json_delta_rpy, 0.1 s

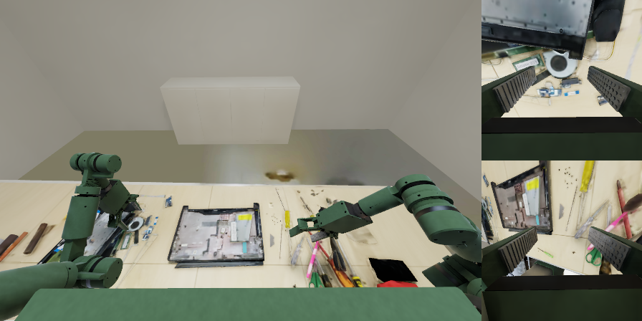R 358 -199 151, 9 45 -89, 0 -89 -45, 84. L 482 489 51, 0 0 -100, 99 -12 0, 84. Base. Camera 111 2 724, 75 1 -66, 0 -100 -1

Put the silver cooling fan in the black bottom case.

{"right": {"grip": 1.00}, "left": {"position": {"x": 0.1, "y": -0.7, "z": -3.4}, "grip": 1.00}}
